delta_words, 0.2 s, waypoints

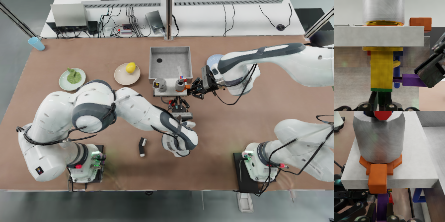R 122 732 392, -76 66 0, -2 -2 100, 15. L 63 770 387, -4 -6 100, 100 0 4, 10. Camera 937, -1 94 35, 100 1 0

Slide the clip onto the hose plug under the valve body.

R left 17 up 5 near 2 tipaway 0 close 15 L right 1 up 4 tipaway 1 cw 1 close 10
